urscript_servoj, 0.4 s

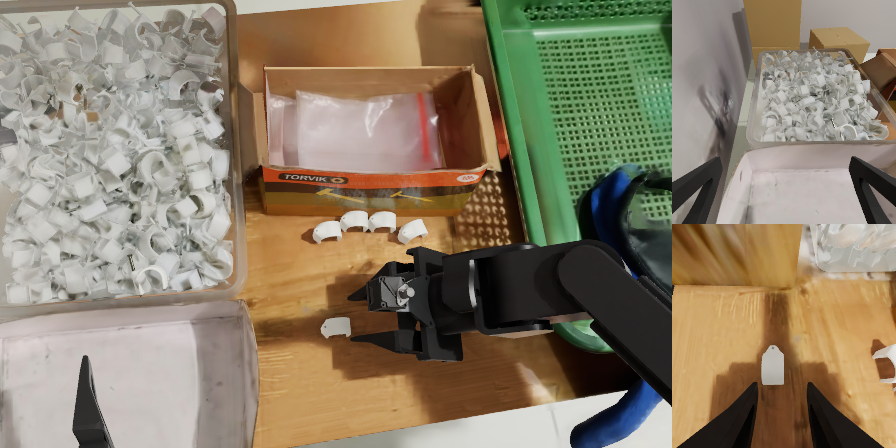R joints -52 24 71 -55 -32 53 9, 483 -47 19, 3 73 -68, 100 -3 2, 38. L joints -2 -6 3 114 5 0 -42, 438 241 144, 93 2 -36, 1 -100 -3, 99. Camera 373 56 709, 29 -12 -95, -10 -99 9
servoj([-0.9099, 0.4105, 1.2441, -0.9540, -0.5581, 0.9291, 0.1654]) # right
rq_move(159) # right
servoj([-0.0424, -0.1057, 0.0478, 1.9838, 0.0875, -0.0072, -0.7379]) # left
rq_move(2) # left

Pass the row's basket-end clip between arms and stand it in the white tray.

servoj([-0.9069, 0.4081, 1.2552, -0.9989, -0.5169, 0.9020, 0.1654]) # right
rq_move(160) # right
